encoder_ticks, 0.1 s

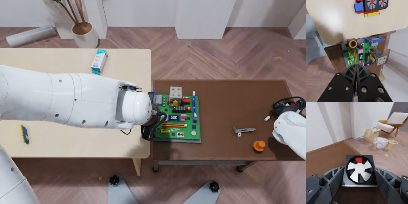R joints -40 -34 5 -64 105 -8 -38, 555 -519 15, 67 -49 -56, -59 -81 1, 64. L joints -40 -60 58 -119 111 -22 7, 410 64 164, 34 -29 -89, 92 -8 37, 0. Camera 85 64 814, 51 3 -86, 5 -100 0
1597,1657,2110,1314,3242,1961,1618,64,1595,1369,2712,698,3307,1794,2123,0

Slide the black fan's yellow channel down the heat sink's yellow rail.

1597,1657,2110,1314,3242,1961,1618,23,1616,1408,2700,752,3257,1824,2142,0
